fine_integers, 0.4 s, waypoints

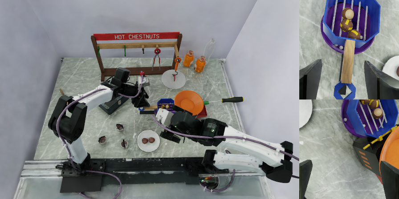R 158 -129 192, 59 38 -71, 80 -40 45, 88. L 312 -7 143, 1 -91 -42, -98 -10 19, 55. Camera -175 17 953, 52 -4 -85, -2 -100 3
15757,-12915,19242,23119,16907,11674,8755,31212,-709,14294,16580,-13192,8554,5536

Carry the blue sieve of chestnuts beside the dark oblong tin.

18263,-14007,20876,22583,14530,12800,8780,30021,-283,13494,15746,-15420,9246,5506
